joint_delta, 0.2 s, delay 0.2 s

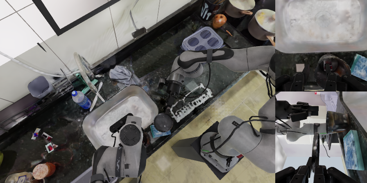R joints 99 -69 -122 -129 1 98 -39, 299 -196 124, -56 82 -3, 2 -3 -100, 10. L joints -24 -9 -19 -155 -4 147 -39, 303 42 130, 2 0 -100, -2 -100 0, 37. Camera 254 44 1027, 25 -19 -95, -61 -80 0

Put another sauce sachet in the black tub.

R500500500500500500500491 L540485552468498516605504
